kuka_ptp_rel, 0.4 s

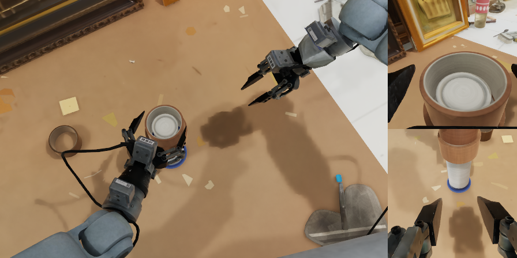R joints -11 38 -42 73 30 6 -68, 453 -146 269, -10 74 -67, 99 14 0, 42. L joints 39 -37 54 -103 -42 -20 -28, 445 52 262, 80 -54 -25, -56 -83 0, 101. Camera 112 67 1190, 30 -7 -95, -24 -97 0

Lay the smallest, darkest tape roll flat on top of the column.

R: GRIP(41.6)
L: PTP_REL {A1 -0.55, A2 1.32, A3 -0.33, A4 -2.28, A5 -0.49, A6 1.26, A7 -0.31}
L: GRIP(101.4)
